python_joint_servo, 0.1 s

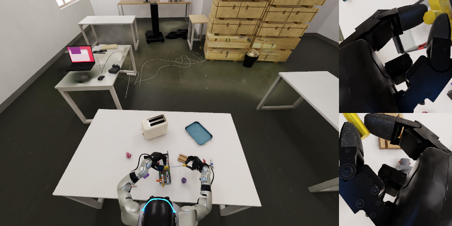R joints -16 -40 2 16 3 14 42, 323 -162 89, -16 85 -49, 99 15 -7, 11, tips 6 77 128, 5 96 125, -40 44 61. L joints -41 35 -40 -14 8 36 -31, 301 6 119, -32 -43 -84, -82 58 1, 11, tips -1 -78 128, -1 -93 130, -41 -42 56. Camera -64 -54 1088, 67 3 -74, 4 -100 0
right.servo_j([-0.273, -0.695, 0.028, 0.277, 0.048, 0.250, 0.732])
right.gripper.move(0.011)
right.move_thumb(0.006, 0.077, 0.128)
right.move_index(0.005, 0.096, 0.125)
right.move_middle(-0.040, 0.044, 0.061)
left.servo_j([-0.718, 0.615, -0.706, -0.238, 0.132, 0.626, -0.540])
left.gripper.move(0.011)
left.move_thumb(-0.001, -0.078, 0.128)
left.move_index(-0.001, -0.093, 0.130)
left.move_middle(-0.041, -0.042, 0.056)

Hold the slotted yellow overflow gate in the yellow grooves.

right.gripper.move(0.000)
left.servo_j([-0.712, 0.610, -0.719, -0.223, 0.141, 0.614, -0.528])
left.gripper.move(0.000)
